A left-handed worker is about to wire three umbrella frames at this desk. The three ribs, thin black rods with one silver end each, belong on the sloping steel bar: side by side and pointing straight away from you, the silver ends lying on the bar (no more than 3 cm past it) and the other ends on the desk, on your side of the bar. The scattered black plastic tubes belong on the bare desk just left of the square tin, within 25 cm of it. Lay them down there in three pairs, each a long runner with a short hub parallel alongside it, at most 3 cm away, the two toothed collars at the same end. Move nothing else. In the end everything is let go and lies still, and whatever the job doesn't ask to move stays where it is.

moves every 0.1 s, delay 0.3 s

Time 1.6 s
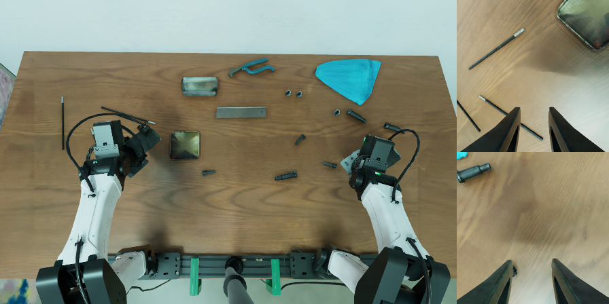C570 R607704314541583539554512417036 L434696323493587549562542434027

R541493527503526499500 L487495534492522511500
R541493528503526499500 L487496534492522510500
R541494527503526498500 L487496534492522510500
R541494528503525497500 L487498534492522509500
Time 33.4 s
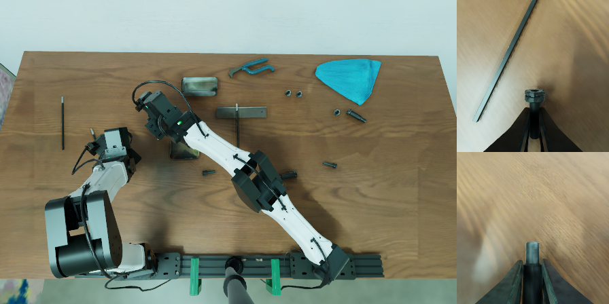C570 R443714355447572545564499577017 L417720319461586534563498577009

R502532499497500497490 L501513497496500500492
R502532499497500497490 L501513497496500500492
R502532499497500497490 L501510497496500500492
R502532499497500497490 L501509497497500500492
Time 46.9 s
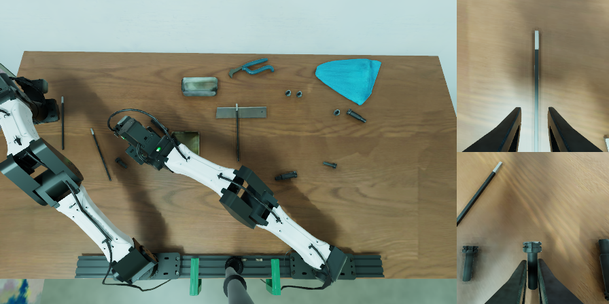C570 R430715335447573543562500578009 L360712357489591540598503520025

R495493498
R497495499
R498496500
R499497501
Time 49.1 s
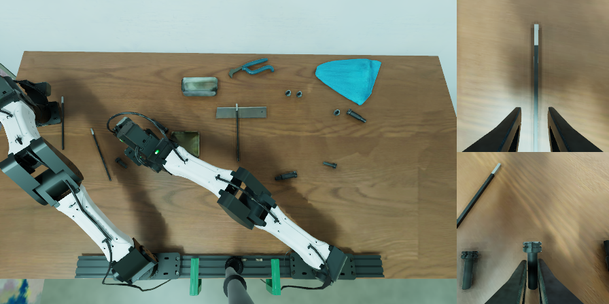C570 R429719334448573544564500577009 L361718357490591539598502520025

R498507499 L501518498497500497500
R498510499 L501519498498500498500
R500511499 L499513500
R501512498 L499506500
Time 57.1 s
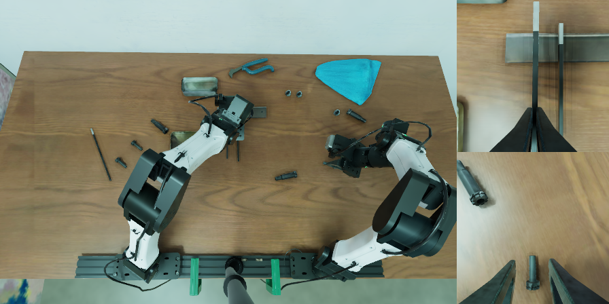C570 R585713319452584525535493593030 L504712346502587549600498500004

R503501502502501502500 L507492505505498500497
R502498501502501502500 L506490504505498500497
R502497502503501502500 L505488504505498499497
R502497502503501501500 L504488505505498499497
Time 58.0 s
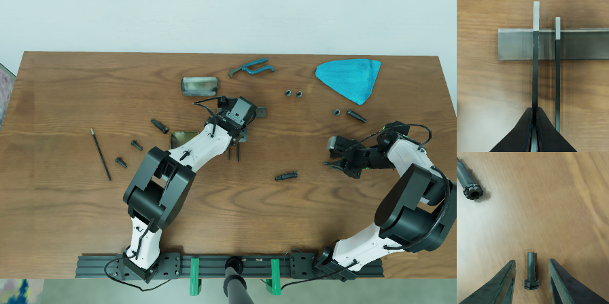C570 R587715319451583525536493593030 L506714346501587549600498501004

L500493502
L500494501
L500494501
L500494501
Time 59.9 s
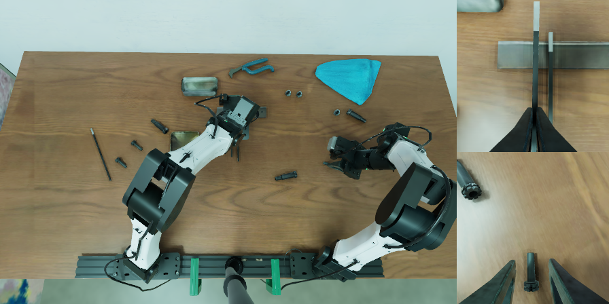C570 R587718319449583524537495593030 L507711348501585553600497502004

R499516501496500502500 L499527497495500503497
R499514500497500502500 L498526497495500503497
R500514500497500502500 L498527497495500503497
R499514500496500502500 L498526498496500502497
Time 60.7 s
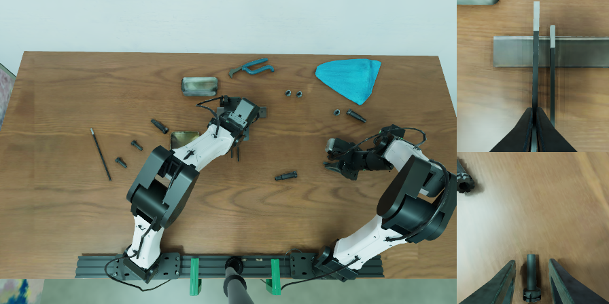C570 R587722319448582523537498593030 L507715348501585553600498502004

R499508500497500502500 L497523495495500503497
R499508500497500502500 L497523494495500503497
R500506501 L498519495495500502497
R501501503 L499510497497500501497
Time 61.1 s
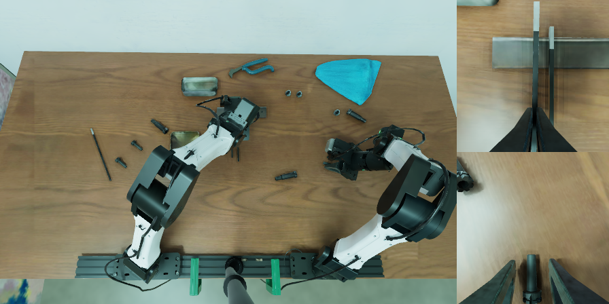C570 R587723319448582522537498593030 L507716348500585552600498502004

R501500502 L500504498
hold
hold
hold
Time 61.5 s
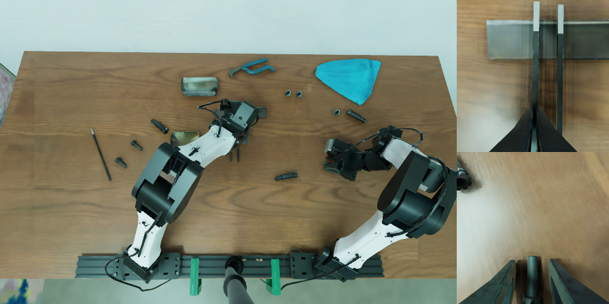C570 R587724319447582521537500593030 L507721347499587549600501502004

hold
hold
hold
R500500500500500500469 L500499501500500500519
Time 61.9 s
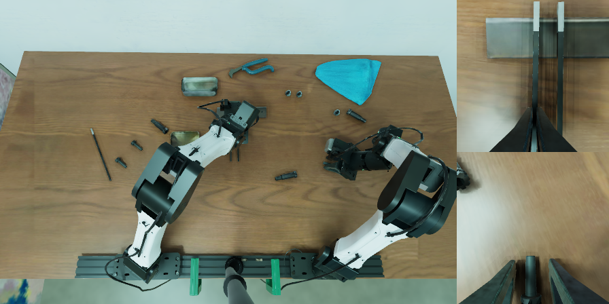C570 R587724319447582521537500593030 L507721347499587549600501502004

R500500500500500500469 L500499501500500500519
R500500500500500500490 L500499501501500500513
R500500500500500500492
R500500500500500500492
R500501499500500500492
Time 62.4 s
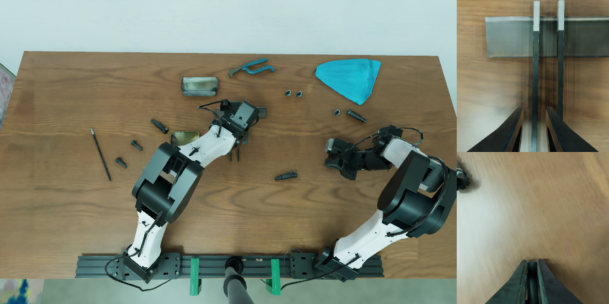C570 R587724320447582521537499593009 L507721347499588548600501502022

R500496500501500499492 L500496501
R500491500 L500493501
R500483500503500498492 L500486501502500499500
R501474500505500497492 L500479501503500498500
R500460502508500495492 L500468501505500497500
R498452503509499494492 L500457502506500496500
R486455504508498493492 L492453500506500496500
R475461507506496493492 L484456499505500497500
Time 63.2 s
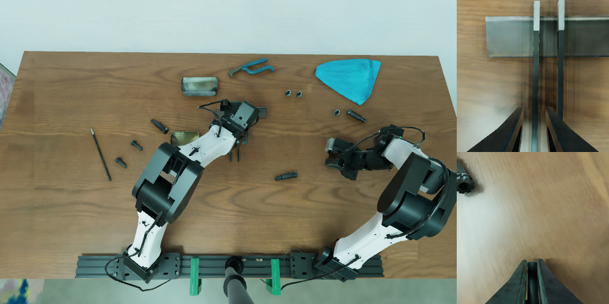C570 R587721319447582522537498593009 L506721347499588548600501502022

R468466507504496494492 L477463496503500498500
R464476506502497495492 L467475493500499501500
R463482507501497495492 L464483490498500502500
R460487506500497495492 L464487489497500502500
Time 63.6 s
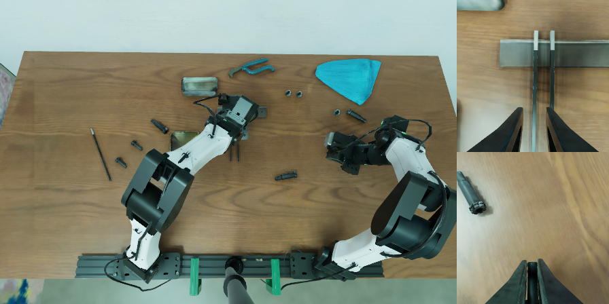C570 R580707321451583526532489594009 L504708347501585553600497502022

R461490508500498495492 L464489489497500502500
R461491509501499495492 L465490490497500502500
R461491510501500496492 L464491489497500502500
R461490511502500496492 L464492488496500502500
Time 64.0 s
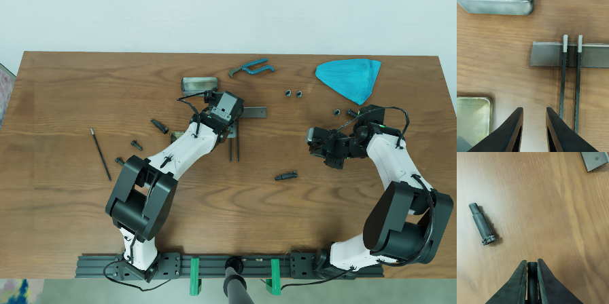C570 R566705323452585521525490596009 L493706346498587550600499505022

R461490512502501497492 L464492488496500502500
R461491513502501497492 L465493489497500501500
R461493512502502497492 L465493488497500501500
R461496512501502498492 L465494487496500501500
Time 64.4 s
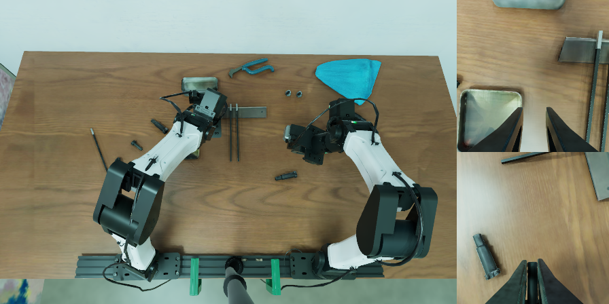C570 R552704325454587519520490597009 L482705344494589545600502508022

R461499511500503498492 L466493487496499501500
R460499511501504498492 L466494487496499501500
R459498512501505499492 L466494487496499500500
R459497512501505499492 L466494487496499500500
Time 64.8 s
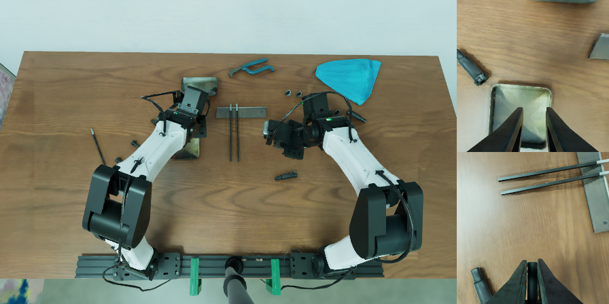C570 R538703328455587519518488598009 L471705342492591541599504511022

R460498512501506500492 L467494487496498500500
R460498512502506500492 L467494487497498500500
R459498512502507501492 L467495487497498500500
R459497512502507501492 L467495487496498499500
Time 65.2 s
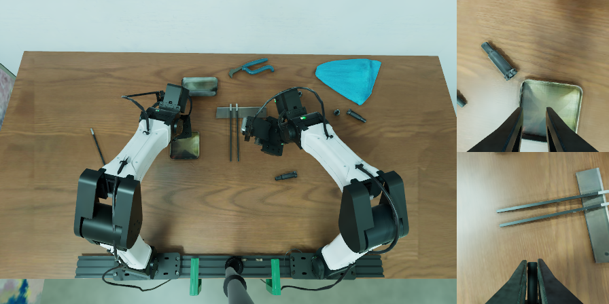C570 R523703331456587520519487597009 L459705340489593536599506516022

R459497512502508502492 L468495486496498499500
R458497512502508502492 L469494488497498499500
R458497512502509502492 L469493489498498499500
R458497513502509503492 L469492490498497498500
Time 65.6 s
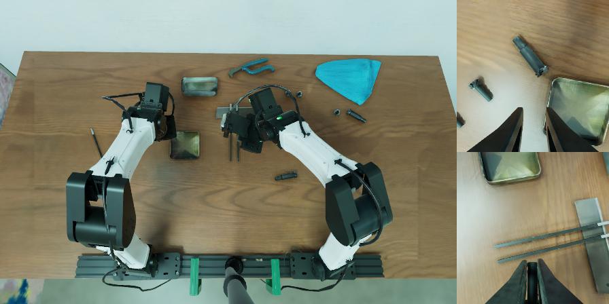C570 R509704334455586523522486597009 L448705337487595530598507521022

R458497513502510504492 L469491490498497498500
R458497513501510504492 L469490492498497498500
R458497512501511504492 L469489495499498498500
R457496512501511505492 L469489497500497498500
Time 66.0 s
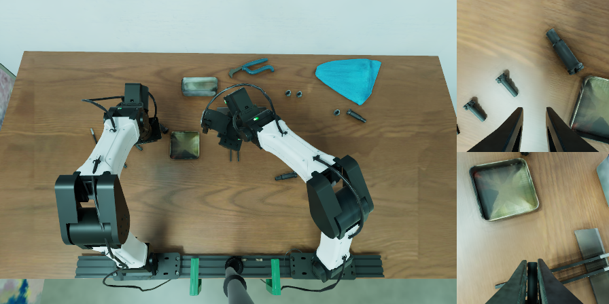C570 R494704337454585526528486595009 L437706334486596523596508527022

R457496512502511506492 L469492496499497498500
R457496513502512506492 L470495495498497497500
R457496512501512506492 L470498495497498497500
R457497512501512507492 L470500494497498496500
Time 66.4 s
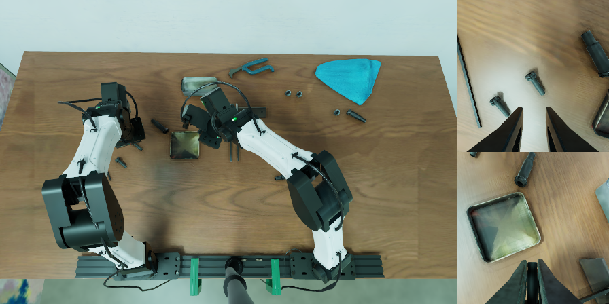C570 R480704340452582530536487592009 L426704332486597520594507533022

R457496512501512507492 L470501494497498496500
R457497513501513508492 L470502494497497496500
R457499512500513508492 L470504495497497496500
R458502511500513508492 L471506495497498496500
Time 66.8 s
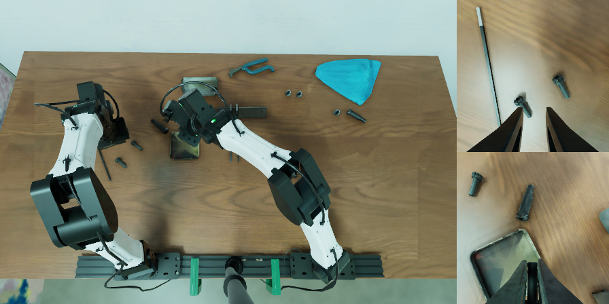C570 R465704343449579534545491589009 L415704330488598516592506538022

R473501508500510505492 L481504497498500497500
R477504507500509504492 L485505497498500497500
R478504509500509504492 L487505497498500496500
R477506508500508504492 L484507497498499496500
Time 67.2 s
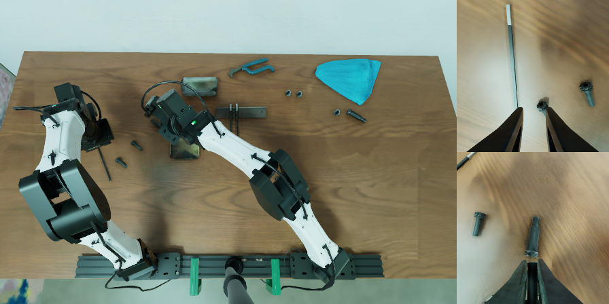C570 R452706345446575538554495584009 L405706328490599511590505543022

R484507503500506502492 L488505497499500497500
R488509501500505501492 L493506498499501497500
R491507502500505501492 L496505499
R491507503500504501492 L496506499499500497500
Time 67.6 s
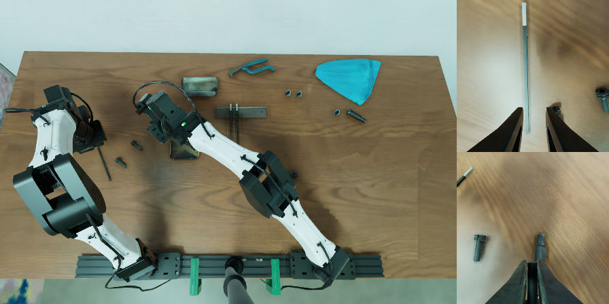C570 R445708348445573541559498581009 L401709327492599508589504545022

R492508502500504501492 L495506498
R493507501501503500492 L496505499
R493506501501503500492 L496505499500500498500
R492505501501503500492 L496505500
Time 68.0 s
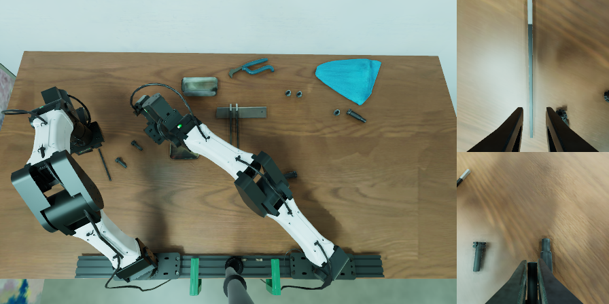C570 R443711348445573542561501579009 L399711327493600507589503545022

R492505501501503500492 L495505500500500498500
R495503501 L496502501
R497502500 L497500501
R498500500 L498499501
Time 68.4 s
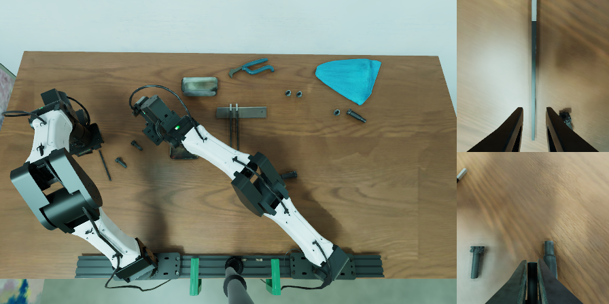C570 R441713349446573542562501578009 L399713326495600505589503545022

R498498500 L498499501
R498499500 L498499501
R497499500 L498499501
R498499500
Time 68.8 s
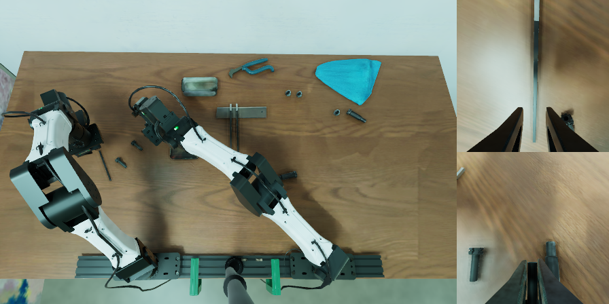C570 R441714349446573542563502578009 L398713326495600505589503545022

hold
hold
hold
hold
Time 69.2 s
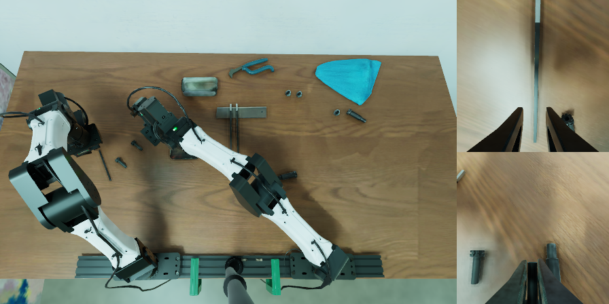C570 R440713349447572544564500577009 L398713326495600506589501545022

hold
R500508500 L500510500498500499500
R500514500499500499492 L500518500497500498500
R500518500 L501522500496500498500
R500514500 L502516499497500498500
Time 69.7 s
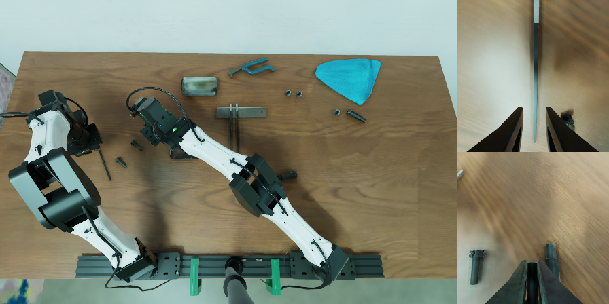C570 R440714349447572544564500577009 L398713327496600506589501545022

R499509501500501500492 L501511500498500499500
R498505501 L500509501
R498506501 L500510500498500499500
R498506501 L501510499
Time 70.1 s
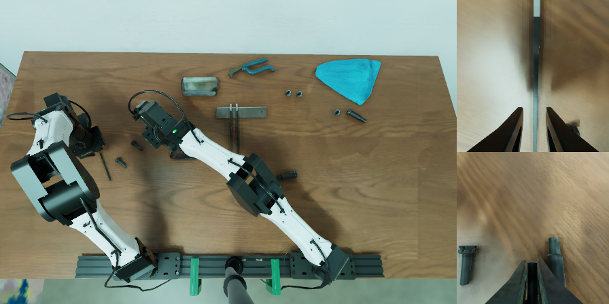C570 R440719348449574543564500577009 L398720326498600502589501545022

R498505501 L501510499
R498504500 L501509499
R499507499 L501509499498500499500
R500509498 L502508497
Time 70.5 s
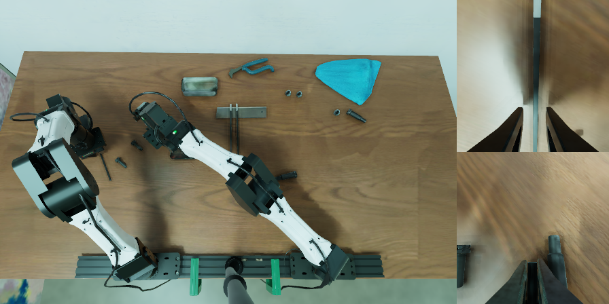C570 R440721349449574543565500576009 L398723327499600501589501545022

R501510497 L502505497
R501510497 L502501497
R501508497 L502502497
R501508498 L502501497
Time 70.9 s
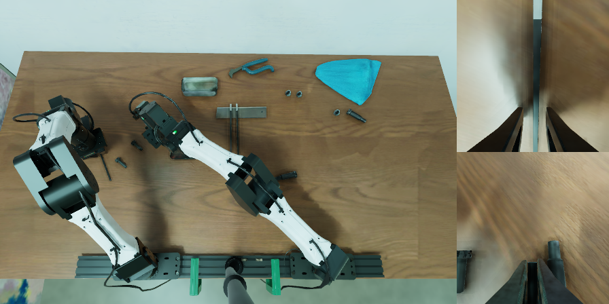C570 R440720349448573544565500576009 L398725327499600500589501545022

R501507498 L502501497
R501507497 L502501497
R502507497 L502502497
R502505498 L502501498
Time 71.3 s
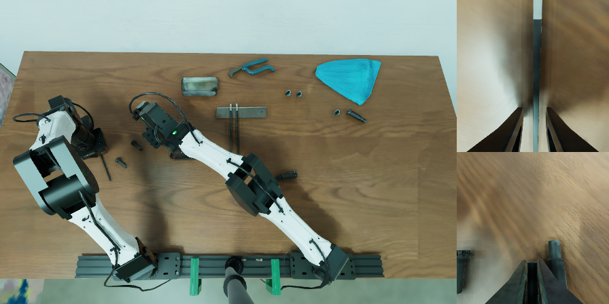C570 R440721350448573544565500576009 L398725327499600500589501545022

L502501498
L501501498
L501501499
L501501499
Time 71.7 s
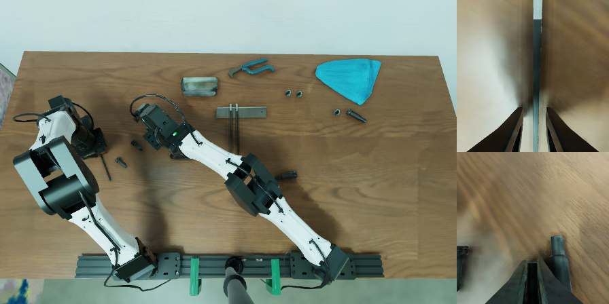C570 R440723349449574544565500576009 L398725327499600500589501545022

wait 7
R500499500500500500514 L501501499500500500478
R500499500500500500512 L501501499500500500478
R500499500500500500509 L501501499500500500495
L501501498
L502501498
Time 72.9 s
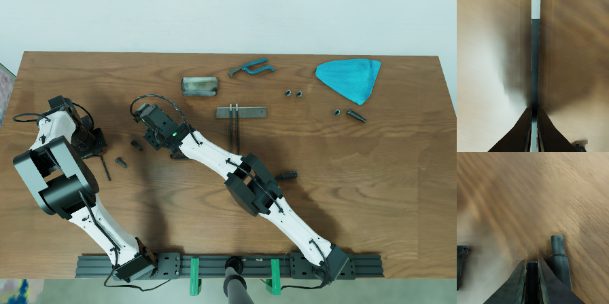C570 R440723349449574544565500576020 L398725327499600500589501545004

L502501498
R500494500 L501498498
R500490500 L501495498500500500497
R500481501501500501500 L501488499502500501497
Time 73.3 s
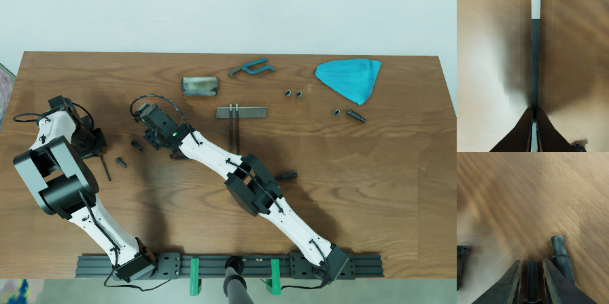C570 R440723349449574544565500576020 L398725327499600500589501545004

R498471501 L500482500503500502497
R506451503503499503500 L501466501506500503497
R513431505506498504500 L500450504509500505497
R525429507506497503500 L502443510511501506497
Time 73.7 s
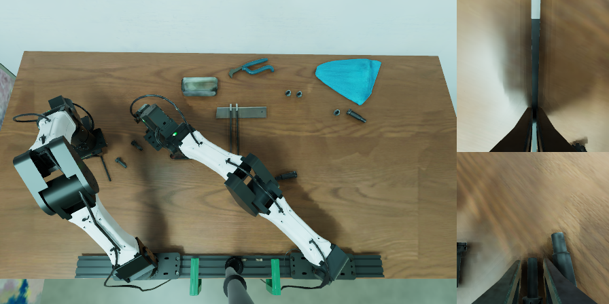C570 R441724348450575543565500576020 L398725326499600499589501545004

R534433510507496502500 L505444514513501507497
R540448511506495500500 L509452513511502506497
R543466510504494498500 L517459513510503505497
R542476506503493497500 L522464511508502504497
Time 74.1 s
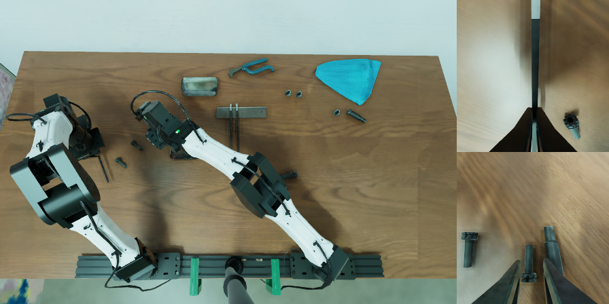C570 R447712347450575543564498577020 L400714324498600503590501544004

R540477504504493497500 L525466511508502504497
R540474505504493498500 L527471512508502503497
R539471506505493499500 L528475511507502503497
R539470507505493499500 L528478511507502503497
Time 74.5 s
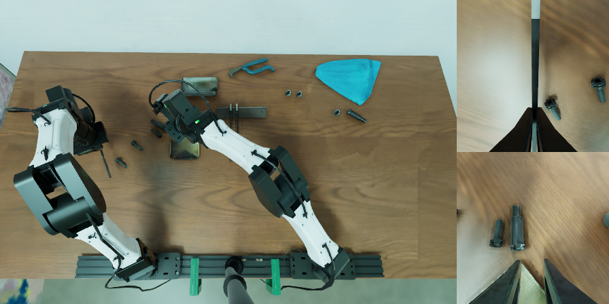C570 R463711349454579541561494579020 L407707327496600507592501540004

R540472506504493499500 L529480510506502502497
R540474505504493499500 L528481511506502502497
R540476504503493499500 L528482511507502502497
R541478503503493499500 L529483511507503502497
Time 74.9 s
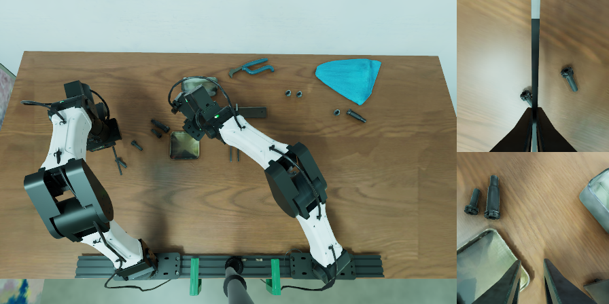C570 R478709351457581540558491581020 L417705328496600509594501535004

R541478503502494499500 L529482512507503502497
R541479502502494498500 L528482514508502503497
R541479502503494499500 L528482514508502502497
R541479502503494499500 L529482513508502502497
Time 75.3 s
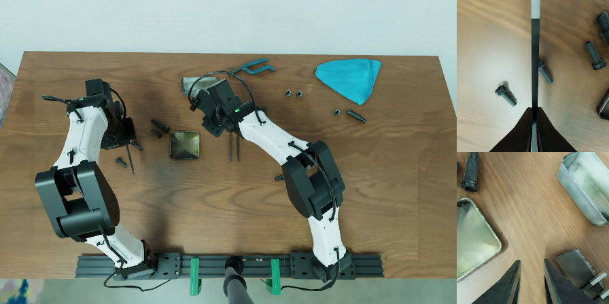C570 R492709353459583538555489583020 L428705330497600509596500529004

R541480502502495499500 L528482513508502502497
R541480503502495500500 L529482514508502502497
R541481502502495500500 L529482514508502501497
R541481501502495500500 L528482514508502501497
